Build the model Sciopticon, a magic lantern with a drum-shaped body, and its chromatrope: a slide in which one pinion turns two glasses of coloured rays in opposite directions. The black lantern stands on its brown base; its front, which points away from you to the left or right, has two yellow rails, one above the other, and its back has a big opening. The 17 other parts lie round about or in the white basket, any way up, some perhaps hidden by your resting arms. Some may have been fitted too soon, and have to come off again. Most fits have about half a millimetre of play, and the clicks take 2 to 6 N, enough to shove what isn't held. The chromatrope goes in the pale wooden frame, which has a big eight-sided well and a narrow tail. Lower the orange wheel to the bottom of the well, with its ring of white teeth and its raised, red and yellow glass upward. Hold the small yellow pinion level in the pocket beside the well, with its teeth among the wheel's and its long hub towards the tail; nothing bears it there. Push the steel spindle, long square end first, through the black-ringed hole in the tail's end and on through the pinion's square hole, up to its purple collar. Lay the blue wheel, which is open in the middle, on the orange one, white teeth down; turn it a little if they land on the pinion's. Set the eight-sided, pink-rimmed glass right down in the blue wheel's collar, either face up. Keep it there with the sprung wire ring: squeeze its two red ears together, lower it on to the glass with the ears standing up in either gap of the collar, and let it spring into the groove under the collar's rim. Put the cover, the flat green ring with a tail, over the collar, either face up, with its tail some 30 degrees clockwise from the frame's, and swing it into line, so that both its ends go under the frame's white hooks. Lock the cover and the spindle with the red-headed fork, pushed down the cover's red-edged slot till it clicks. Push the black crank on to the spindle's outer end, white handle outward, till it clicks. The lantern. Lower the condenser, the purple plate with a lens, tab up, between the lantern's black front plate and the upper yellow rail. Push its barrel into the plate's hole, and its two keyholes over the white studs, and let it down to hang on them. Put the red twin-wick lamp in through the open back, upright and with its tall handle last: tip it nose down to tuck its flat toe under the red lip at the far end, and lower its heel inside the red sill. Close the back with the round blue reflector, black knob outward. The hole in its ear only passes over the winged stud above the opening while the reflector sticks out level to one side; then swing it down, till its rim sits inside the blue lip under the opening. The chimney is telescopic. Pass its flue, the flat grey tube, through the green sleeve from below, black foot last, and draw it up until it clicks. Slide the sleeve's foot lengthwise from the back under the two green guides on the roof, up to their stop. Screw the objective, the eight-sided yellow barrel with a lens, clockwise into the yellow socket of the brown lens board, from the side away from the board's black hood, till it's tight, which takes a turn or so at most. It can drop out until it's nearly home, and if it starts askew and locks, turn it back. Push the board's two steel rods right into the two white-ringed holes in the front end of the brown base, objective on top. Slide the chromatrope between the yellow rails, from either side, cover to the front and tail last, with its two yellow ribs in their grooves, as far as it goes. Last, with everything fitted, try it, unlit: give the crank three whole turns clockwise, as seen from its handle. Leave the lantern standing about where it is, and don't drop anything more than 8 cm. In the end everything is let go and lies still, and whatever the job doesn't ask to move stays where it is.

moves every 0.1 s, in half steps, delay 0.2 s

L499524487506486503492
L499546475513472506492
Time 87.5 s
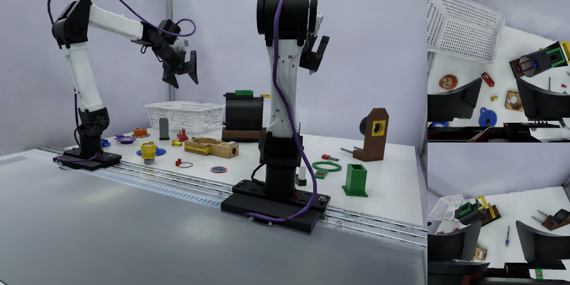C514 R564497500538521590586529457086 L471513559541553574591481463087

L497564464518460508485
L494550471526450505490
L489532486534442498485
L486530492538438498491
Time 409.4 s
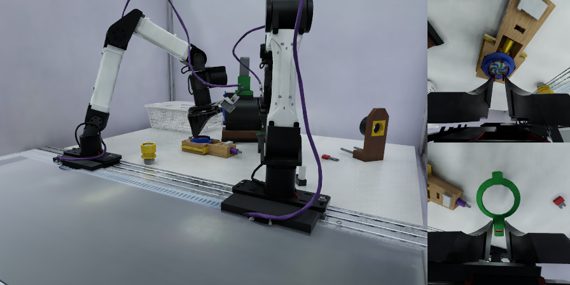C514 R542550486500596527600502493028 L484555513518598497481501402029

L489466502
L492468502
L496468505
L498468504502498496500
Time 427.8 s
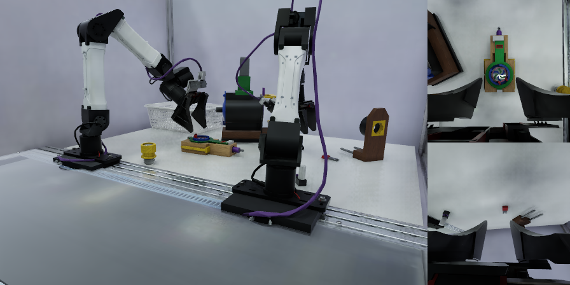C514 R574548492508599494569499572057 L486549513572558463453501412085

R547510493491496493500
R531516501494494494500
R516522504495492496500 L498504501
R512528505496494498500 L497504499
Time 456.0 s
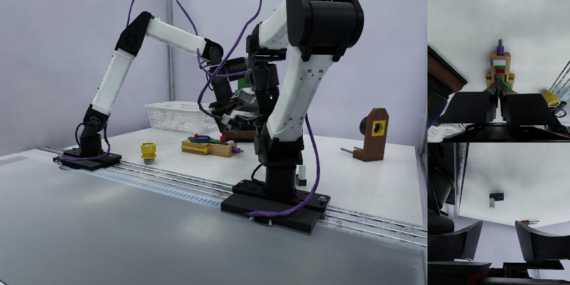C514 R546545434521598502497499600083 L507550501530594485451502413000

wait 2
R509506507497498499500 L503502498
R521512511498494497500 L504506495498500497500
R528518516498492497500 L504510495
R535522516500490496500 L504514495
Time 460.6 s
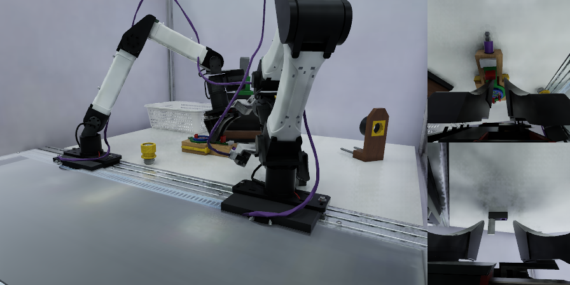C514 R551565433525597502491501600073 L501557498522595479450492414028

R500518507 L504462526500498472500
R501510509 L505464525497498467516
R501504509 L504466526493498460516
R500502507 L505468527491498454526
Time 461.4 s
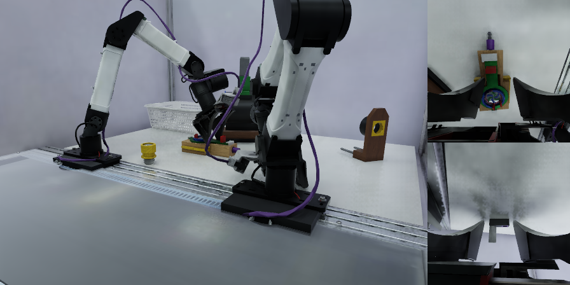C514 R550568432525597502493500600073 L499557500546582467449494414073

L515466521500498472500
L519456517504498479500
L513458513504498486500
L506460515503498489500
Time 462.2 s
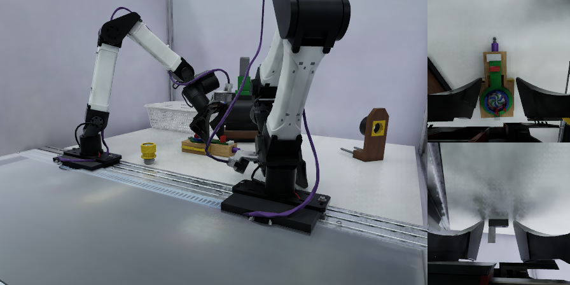C514 R550569433525597502493500600073 L500557502559572463449498414086

L500496504
hold
hold
hold
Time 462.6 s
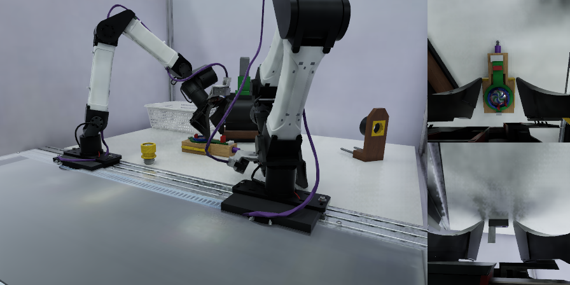C514 R550569433525597502493500600073 L501553503563570465450502414086

R500500500500500500460
R500500500500500500460
R500500500500500500460
R500500500500500500460 L503502501
R500498500500500500460 L501504502
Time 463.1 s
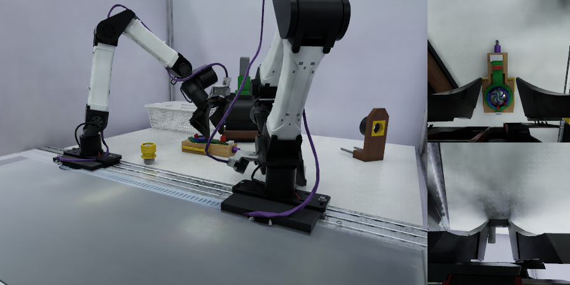C514 R550569433525597502493500600046 L501552503562570465450502414086

R500500500500500500460 L500506500
L500506500
L500506500
L500506500
L500506500
L500506500
hold
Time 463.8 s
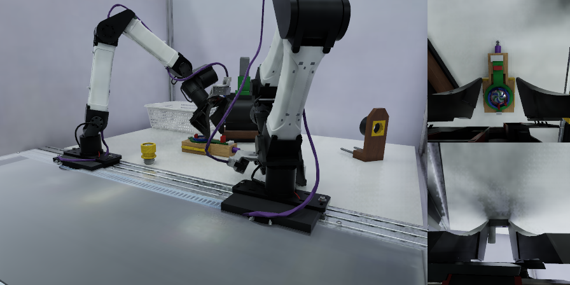C514 R550569433525597502493500600046 L501552503562570465450502414086

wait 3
R504480507 L511512496
R508462514 L523524491500498500500
R518446534 L529536490
R528436551 L533538490
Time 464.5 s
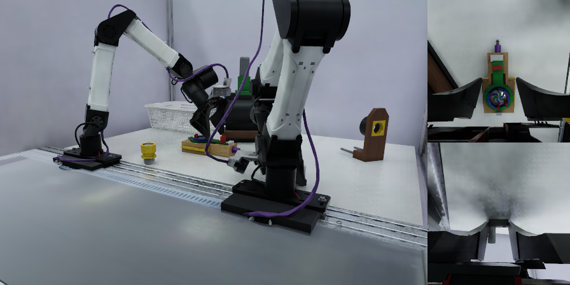C514 R550569433525597502493500600046 L501553503562570465450501414086

R523442554500498507490 L529536490500496496491
R514454552498498515490 L522534494500496496491
R493466546499502531490 L513524495500496496493
R475474545503506545490 L503518494
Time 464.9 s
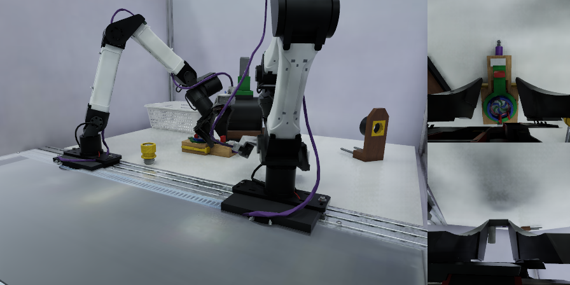C514 R554561439525597503497497600046 L504560502561572465450501414084

R461482544506508553490 L497514490
R455486545509510558490 L493514488
R450488546510510559490 L493514488
R449488547511512561490 L493514488
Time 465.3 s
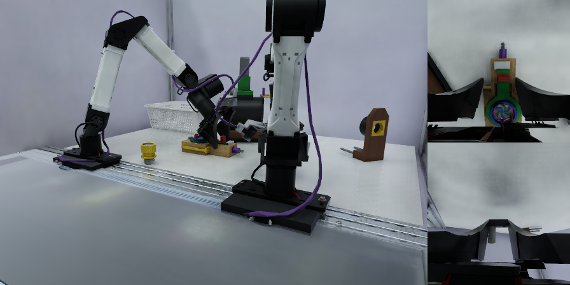C514 R554556447510599504504496600046 L506561503563570467451503413078

R446486550513512562490 L493512488
R447486552514512564490 L495506491
R446486553516514563490 L498502497
R447484555517514564490
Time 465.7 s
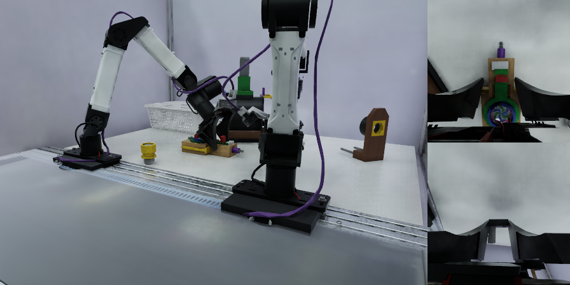C514 R550556453486599507515495599046 L505563502563570466451502413078

R445484556519514563490
R445482560520514565490
R447480564523514566490
R449478567524516565490
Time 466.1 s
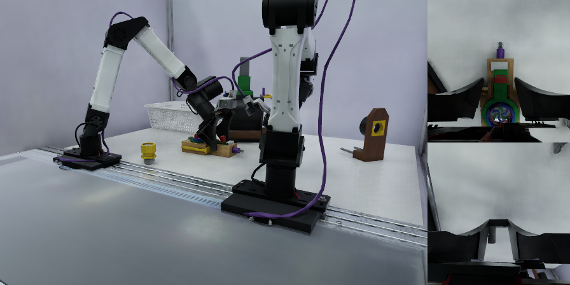C514 R545557458462592513525497597046 L506563502563570466451502413078

R451478571526518564490
R453476574529518564490
R455476578529518564490
R458474578531518563490
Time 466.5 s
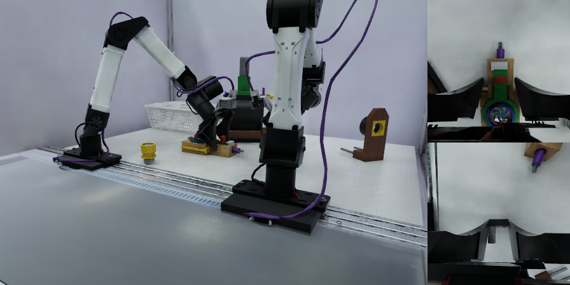C514 R540559464441578520533500594046 L506563502563570466451502413078

R461474579532518565490
R461472579533520564490
R464476577533520567490
R463478575533520567490
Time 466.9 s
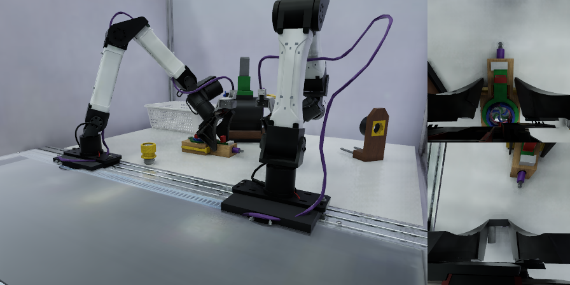C514 R535561471426560530540504591046 L506563502563570466451502413078

R462484565528518560490
R463484555525516550490
R467476550525512539490
R469472546522508529490
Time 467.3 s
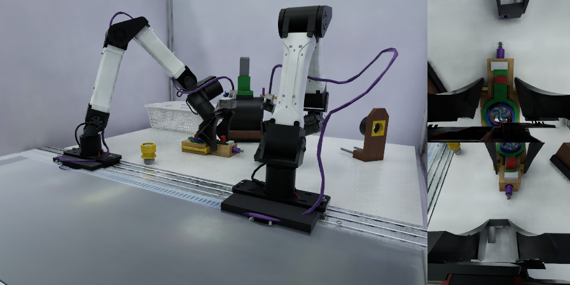C514 R530564479418538542548508587046 L506563502563570466451502413078

R472472540519504521490
R475472533516502516490
R479476527514502512490
R479478524512500509490
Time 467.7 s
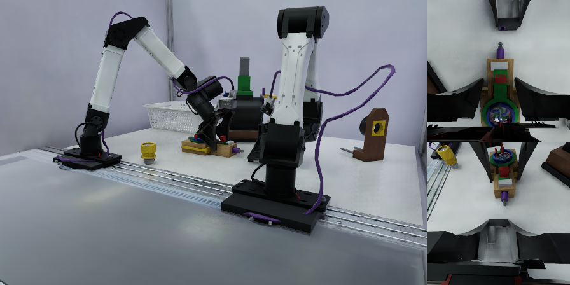C514 R527565483418528549553509584046 L505563502563570466451502413078

R477480520511500507490
R481482518509498507490
R488482514510498506490
R495482512509498504490
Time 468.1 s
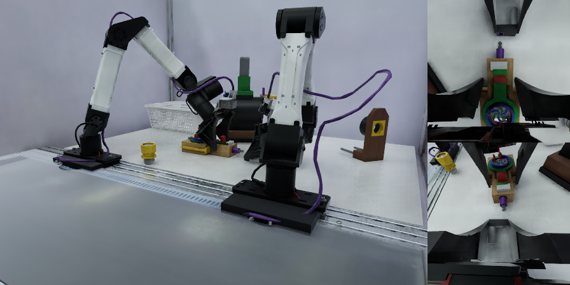C514 R524565485418525551555510583046 L505563502562570466451501413078

R495484508509498504490
R495486503506496503490
R495486503506496503490
R495486503506496503490
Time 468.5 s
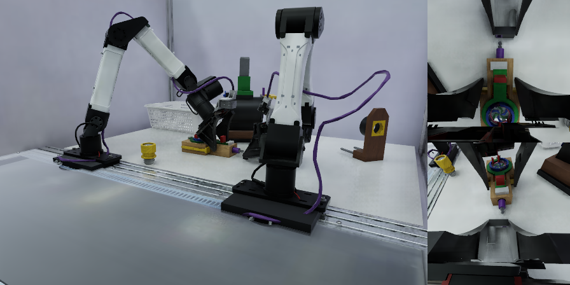C514 R523564486418524552555509583046 L505563502562570466451501413078

R494488501506496503490
R494488501506496503490
R494488501505496504490
R495492499
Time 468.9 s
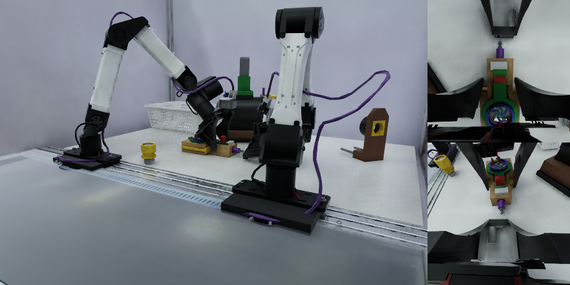C514 R524564487418524552555508583046 L505563502562570466451501413078

R496494498
hold
hold
hold
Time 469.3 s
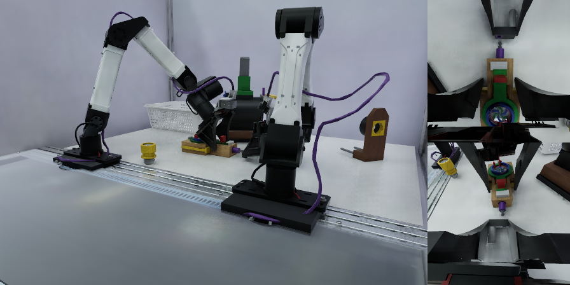C514 R523563487417522551554508584046 L505563502562570466451501413078

L500500500500500500460
L500500500500500500460
L500500500500500500460
L500498500502500499460
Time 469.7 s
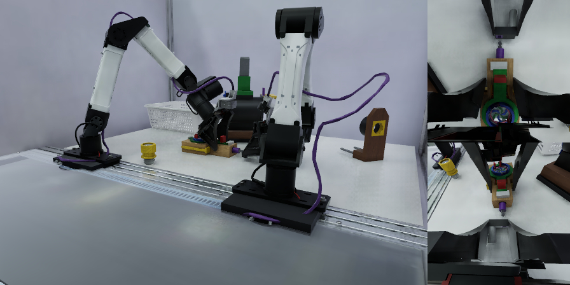C514 R523562487417521551554508584046 L505563502562570466451501413065

L501500502502500499460
L501500502502500499460
hold
hold
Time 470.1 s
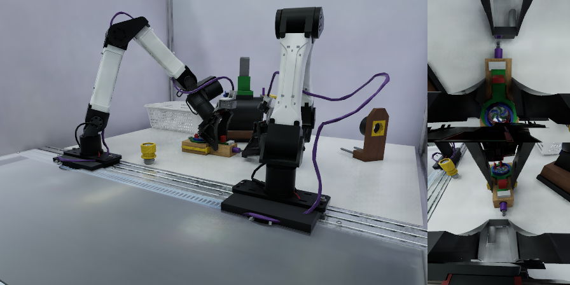C514 R523562487417521551554508584046 L505563501562570466451501413056

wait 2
R499498503494500501490
R497498506489498504490
R495496508483498507490
R496494514480496509490
R495496512478496511490
R493500509475496513490
R491506501478496511490
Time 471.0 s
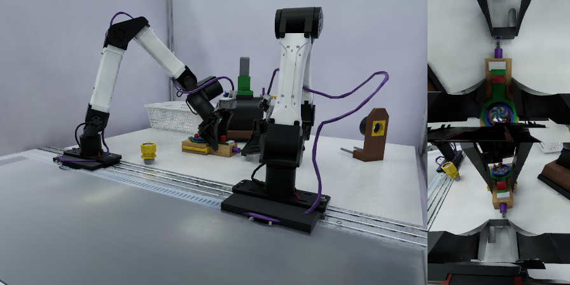C514 R522561488416522549553513584046 L505563501562570466451501413056

R491512493482498508490
R494512494486498508490
R496510498491498505490
R497508499491498505490
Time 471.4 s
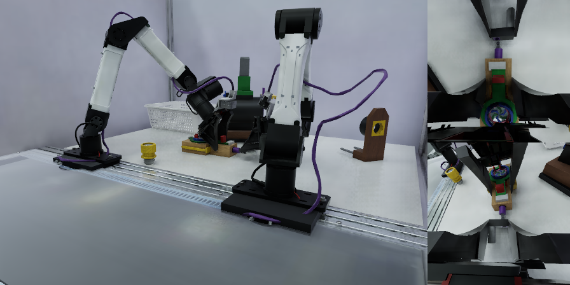C514 R522560489415523547551520583046 L505563501562570466451501413056

R498508501493498504490
R499506503
R498504501
hold
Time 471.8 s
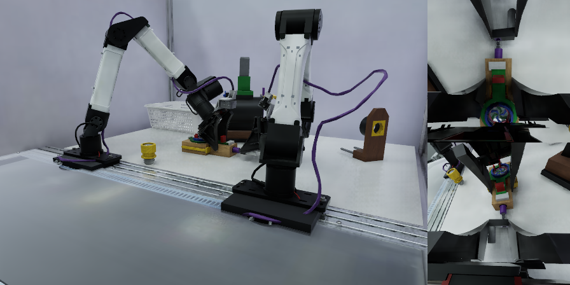C514 R522561488414523546551524583046 L505563501562570466451501413056

hold
hold
hold
hold
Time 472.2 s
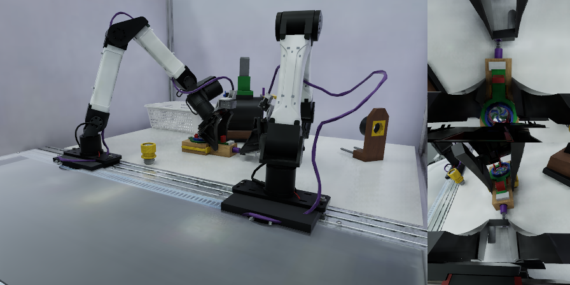C514 R521561488414523545550526583046 L505563501562570466451501413056

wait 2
R498500501
R495500503
R493500504502498499490
R494500506
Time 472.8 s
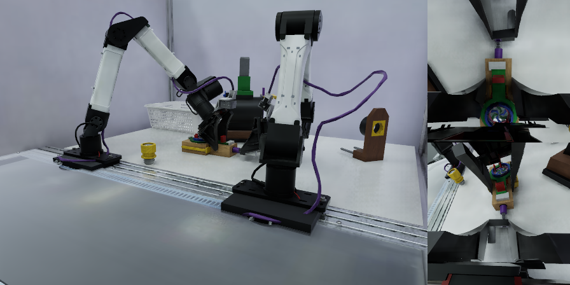C514 R521561488414523545550525583046 L505563501562570466451501413056

R494500506
R495500508502498499490
R495500508
R493500509502498499490
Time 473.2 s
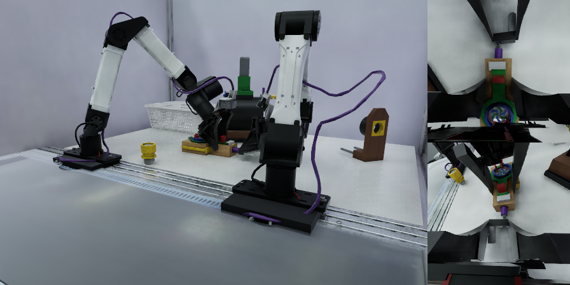C514 R520561489413522544549524584046 L505563501562570466451501413056

R496500505
R497500506
R499500505
R500500504
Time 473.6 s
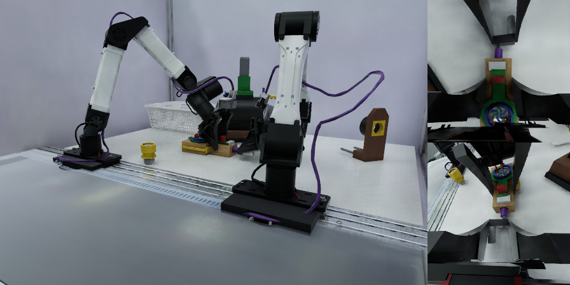C514 R519561489413522543548523585046 L505563501562570466451501413056

hold
hold
hold
hold
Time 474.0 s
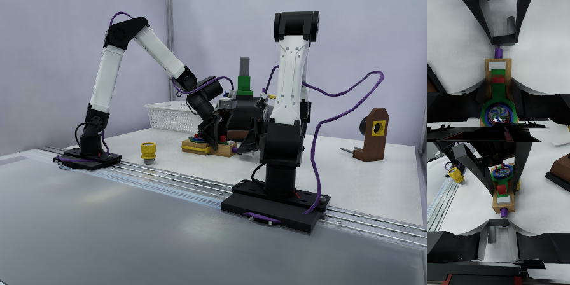C514 R519561489412522543548523585046 L505563501562570466451501413056

hold
hold
hold
R497498502
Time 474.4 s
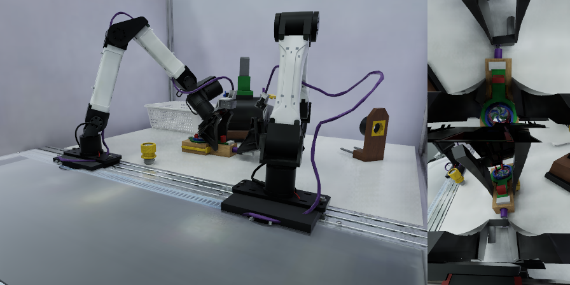C514 R519561490413522543548524585046 L505563501562570466451501413056

R495496503502498499490
R490496503
R489494504
R487492505504498500490
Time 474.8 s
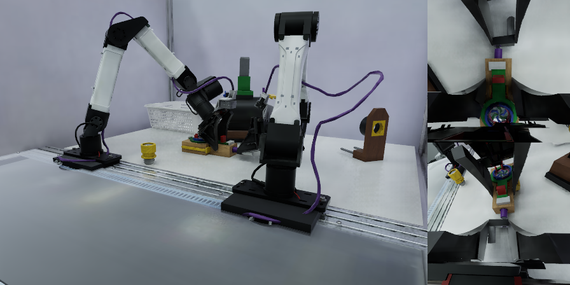C514 R519561490413522543548524584046 L505563501562570466451501413056

R484492505507496500490
R484490505507496500490
R485488502510496501490
R485488502508496502490
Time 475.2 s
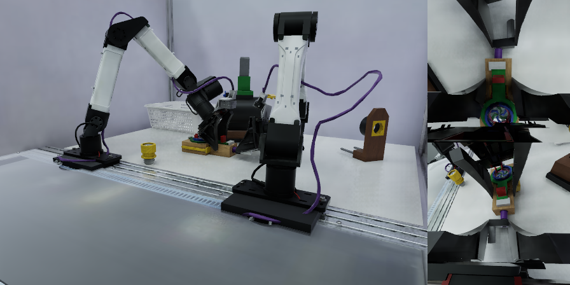C514 R517561491412523543548525584046 L505563501562570466451501413056

R480486502510496501490
R482486501510494501490
R482486501512494500490
R482486501512492500490
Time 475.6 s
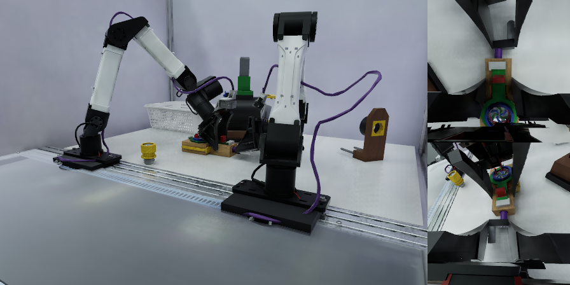C514 R517561491413522543548526584046 L505563502563570466451501413056

R482486501512492500490
R482486501512492500490
R484486500512492500490
R482486501512492500490
